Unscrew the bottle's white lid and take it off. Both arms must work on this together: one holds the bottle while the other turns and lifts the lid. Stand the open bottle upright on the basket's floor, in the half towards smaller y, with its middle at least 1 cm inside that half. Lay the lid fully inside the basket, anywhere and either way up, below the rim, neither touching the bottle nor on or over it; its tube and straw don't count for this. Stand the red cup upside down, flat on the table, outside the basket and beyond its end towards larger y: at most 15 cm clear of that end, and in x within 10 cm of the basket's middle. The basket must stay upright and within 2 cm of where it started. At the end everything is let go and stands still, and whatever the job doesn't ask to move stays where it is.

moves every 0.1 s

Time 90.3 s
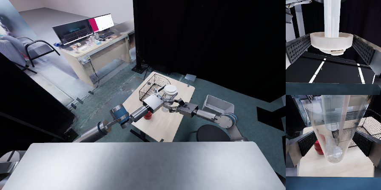C552 R543657354442550565575500566073e627636229 L547620356573510568432500573084e413636269 E500552

L501487499e505500501
L501490499e505501499
L501490499
L501489499
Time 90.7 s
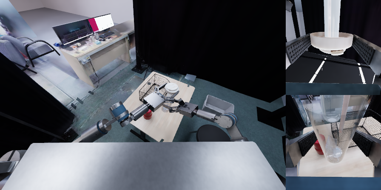C552 R543657354443550565575500566073e627636229 L548615355573510568432500573084e414636270 E500552

L501488499
L500490499
L500490499
L501491499
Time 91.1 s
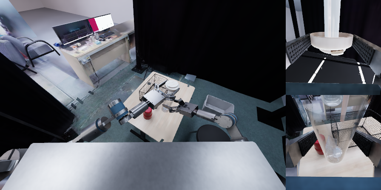C552 R543657354443550565575500566073e627636229 L547610356573510568432500573084e415634272 E500552

L501493499
L501493499
L501494499
L500495499
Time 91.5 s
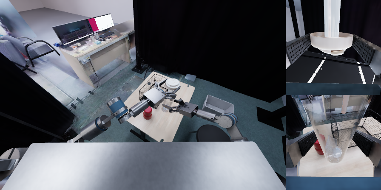C552 R543657354442550565575500566073e627636229 L547607356573510568432500573084e416633274 E500552

L500496499
L501496499
L501497499
Re496503501 L501497499
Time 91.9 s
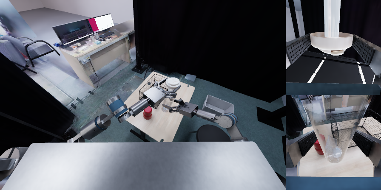C552 R543657355443550565575500566073e627636229 L547605356573510568432500573084e416633275 E500552

Re495503501 L500497499
L500497499
L501498499
L501498499
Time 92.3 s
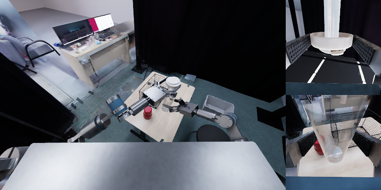C552 R543657355443549565575500566073e627636229 L547604356573510568432500573084e417632276 E500552

L501497499
L501497499
L500498499
L500498498
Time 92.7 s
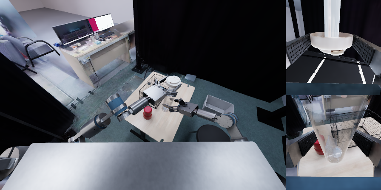C552 R543657355443549565575500566073e627636229 L547602356573510568432500573084e417632277 E500552

L501498499
L501498499
L501498499
hold
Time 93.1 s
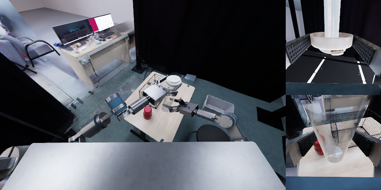C552 R543657355443549565575500566073e626637229 L548601356573510568432500573084e418631277 E500552

hold
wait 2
R502502507499501500490e498501506
R510506528500506500490e491504515
R518509552500512501490e482507525
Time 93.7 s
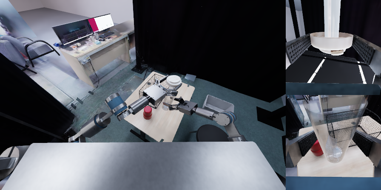C552 R546659363447550568579501561073e623638233 L548601356573510568432500573084e418631277 E500552

R522513569500515502490e474508536
R522516580500517502490e468507545
R518517582499517501490e463503551
R508512581500516501490e460498555
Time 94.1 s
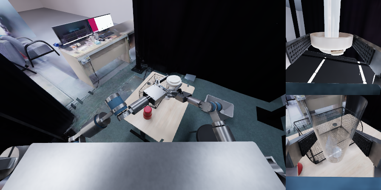C552 R555667396465550579592503539073e610639252 L548601356573510568432500573084e418631277 E500552

R499512573500514500490e460492553
R489508564500510499490e461487551
R480500554501507498490e463484546
R477497542501505498490e469483537
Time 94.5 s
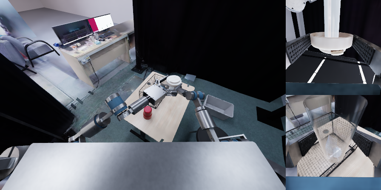C552 R550670422477550583597502525073e594635271 L548601356573510568432500573084e418631277 E500552

R479496530501502498490e476485528
R487497516e486491516
R495497507e495496506
R499499502
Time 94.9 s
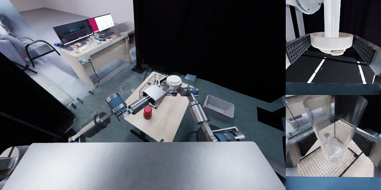C552 R545669427479550584597501524073e589631277 L548601356573510568432500573084e418631277 E500552

hold
hold
hold
R500505503 L496501502505499506490
R500510505 L492502503510498512490
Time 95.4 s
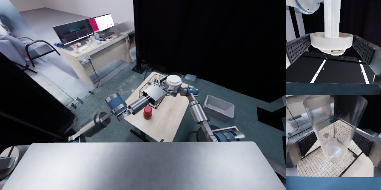C552 R546671429479550584597500524073e589631278 L547601356572511569432492573084e417630279 E500552

R500512505 L491501504511499513490
R499512505 L491501504510499513490
R498511506 L492501504510499513490e501497505
R498511506 L492501504510499513490e503499501
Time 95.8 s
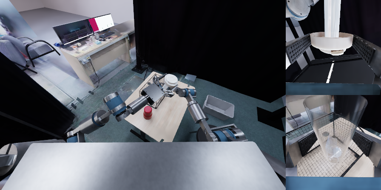C552 R546675430479550584597500524073e588629280 L544601357569514571435469569084e416628283 E500552

R499511506 L492501504509499513490
R499511506 L492502504509499513490
R499510506 L492500504509499513490e504499501
R499511505 L492501504509499513490e506502497
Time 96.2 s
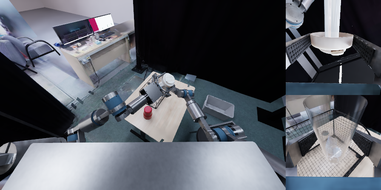C552 R545681433479550584597500524073e588627283 L540602359564518574444445562084e416626286 E500552

R499511506 L493502503508499513490
R499511506 L492502504509499514490
R499510506 L492500504509500514490e503499501
R499511505 L491501504508500514490e506503495
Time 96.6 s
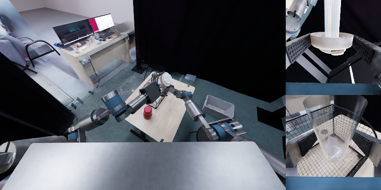C552 R545686435479550584597500524073e587625286 L537602360560521577458426553084e417624287 E500552

R499511505 L492502503507500513490
R499512504 L492502504507500514490
R499513502 L491501505508500514490e504499500
R500513501 L492501504508501514490e506504494
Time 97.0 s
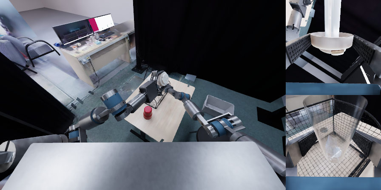C552 R544691437479550584597500524073e586623289 L533603362555525580477413543084e418623289 E500552

R500512501 L492502504506501514490
R500512501 L491501504506500514490
R500512501 L491501504507501514490e505500500
R501513501 L492501504507501514490e506503495
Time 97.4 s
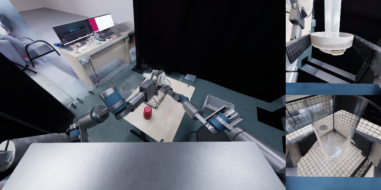C552 R544696437479550584597500524073e587621293 L529604364551528581498406534084e420621290 E500552

R500509501 L492502503506501514490
R500506500 L492502504506501515490
R499504501 L492501504506501515490e506499500
R499504501 L492501504506502515490e508504496
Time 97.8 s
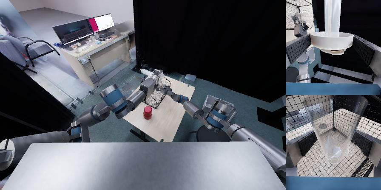C552 R544698437479550584597500524073e587619295 L526604365546532583521405525084e422619292 E500552

R500503500500500499516 L492503503505502514490
R500500500500500500516 L491501504505502515490
R500500500500500500515 L491501505506502515490e504498501
R500501500500500500505 L492501504505502515490e507503495
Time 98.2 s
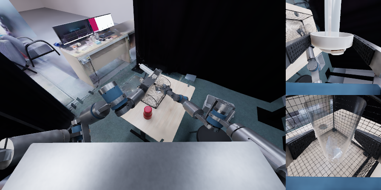C552 R542696438479550584597500525086e586617296 L521602367540535585543411516084e422616293 E500552

L492502503504502514490
L491501504504502515490
R501496496 L491501504505503516490e500493498
R501492493 L492501504504503515490e499494490
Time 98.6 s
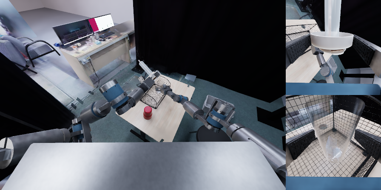C552 R544698437479550584597500524086e587619295 L518605368536538585561421508084e423616295 E500552

R502489492 L491502503503503514490
R502489492 L491500504504503515490
R502489493 L491500504504503516490e502492496
R501489493 L491499504503503516490e508500494
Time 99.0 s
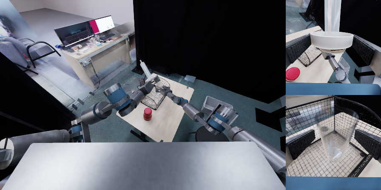C551 R544697436480549585597499523086e585620292 L514611372532542585580441498084e420615298 E500552

R505491493e487515476 L491502504502503514490
R506490494e487512478 L492501504503504514490
R508492497499503502500 L495501502502502509490e506505494
R504496495 L496500503501502508490e510508489
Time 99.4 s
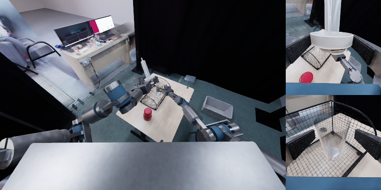C551 R546693434482549585598499522086e581624285 L510612374528544585590456493084e422615298 E500552

R499494494 L495501502501503509490
R499494495e501505492 L494500502501502509490
R499496496e503505494 L495500502501502509490e507501497
R500495496 L495500502501502509490e507504494
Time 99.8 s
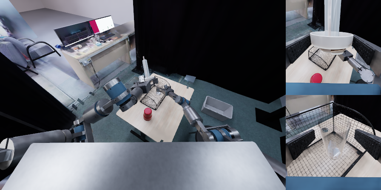C551 R546690432481549585598499522086e580626282 L508612374526547585595470488084e423615297 E500552

R499495496 L496501502501502507490
R499496497 L497500502501502506490
R498496497 L496500501501502506490
R498496497 L497500501500502506490e506504494
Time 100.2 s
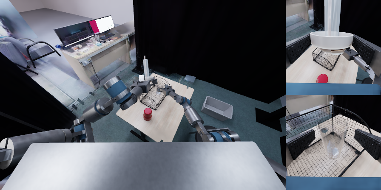C551 R547689431482549585598499522086e580627280 L507612375524547585596477485084e423614298 E500552

R498496497 L497500502500501505490e508506492
R498497497 L497501501500501504490
R498497498 L498500501501501504490
R498497498 L498500501501501504490
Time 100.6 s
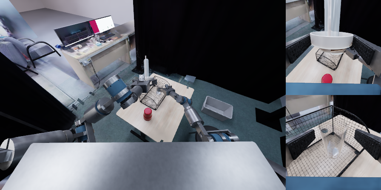C551 R547687431482549585598499522086e579628278 L506612376522549585597485483084e425615296 E500552

R498498498 L498500501500501503490e504503495
R498498498 L498500501500501503490e505504494
R498497498 L498501500500501504490
R498497498 L498500501500501504490
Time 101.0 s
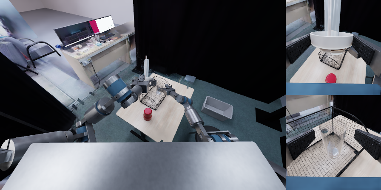C551 R547686430482549585598499522086e579628277 L505613376521550584598492481084e426615296 E500552

R497497498 L498500501500502504490
R497497498 L498500501501502504490
R498497497 L498500501501501504490e504502497
R498497497 L498500501500501504490e505502496
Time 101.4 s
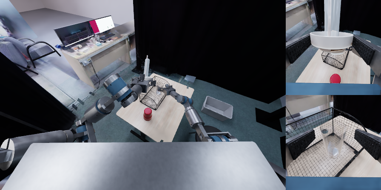C551 R547685429482549585598499522086e579629276 L504612377520550584598498478084e426614296 E500552

R497498498 L498500501500501503490
R497499499
R498500499
R497500499
R497500500
hold
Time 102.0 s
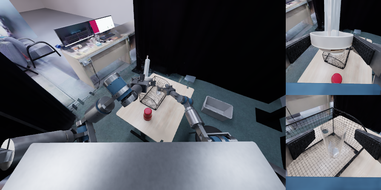C551 R547684429481550585598499522086e578629276 L504613377519550584597500478084e427614296 E500552

hold
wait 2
R501494497
R502489495
R501491496
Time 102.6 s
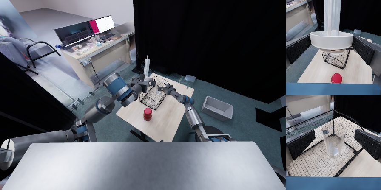C551 R547682428481549585598499522086e578630274 L504613377519550584597500478084e427614296 E500552

R500492495
R501489494
R501491496
R500497499
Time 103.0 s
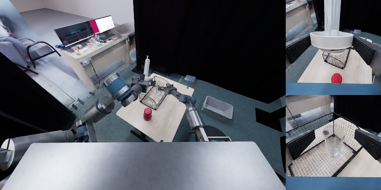C551 R547678426481549585598499522086e577631272 L504613377519551584597500478084e427614296 E500552

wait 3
B502500494
B503500488
B504500483
B505500481
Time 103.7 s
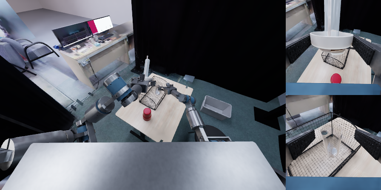C551 R548678426482549585598499522086e577631272 L504613377519551584597500477084e427614297 E500552

B505500480
B505500480
B505500479
B506500479
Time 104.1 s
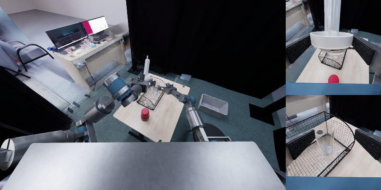C551 R547680425480549585597499523086e579633271 L504615375518551584598500479084e428617293 E500552

B506500479
B506500479
B505500479
B505500479
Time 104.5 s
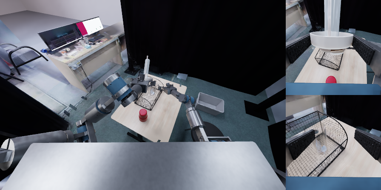C552 R548681424480549584597499524086e581634271 L505616374518551584598500480084e430618293 E500552

B505500479
B505500479
B505500479
B505500480
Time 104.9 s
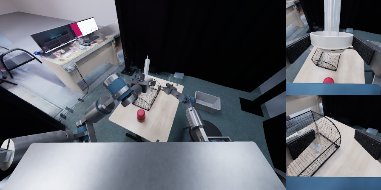C552 R548681424480549584597499524086e581634271 L505616374518551584598500480084e430618293 E500552

B506500480
B506500479
B506500479
B505499479
